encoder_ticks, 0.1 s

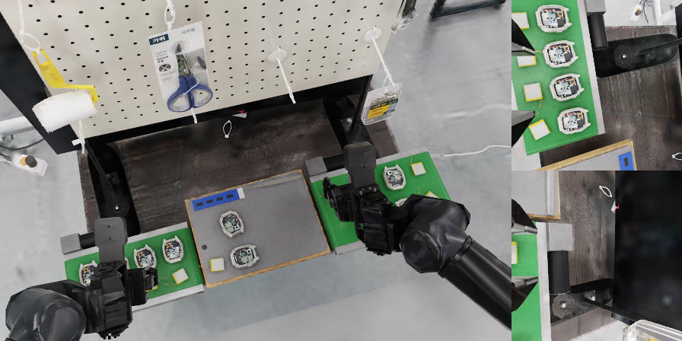R joints -24 -38 39 -95 -72 36 -42, 548 -218 167, 70 0 -71, 0 -100 0, 42. L joints -31 48 -45 -100 100 53 53, 459 219 171, 42 -6 -91, -14 -99 0, 56. Camera 161 56 1198, 40 -10 -91, -25 -97 0
1780,1621,2495,972,1232,2459,1565,42,1693,2596,1530,908,3190,2649,2652,56

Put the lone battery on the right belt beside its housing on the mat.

1782,1625,2497,975,1236,2456,1567,42,1693,2596,1530,908,3190,2649,2652,56
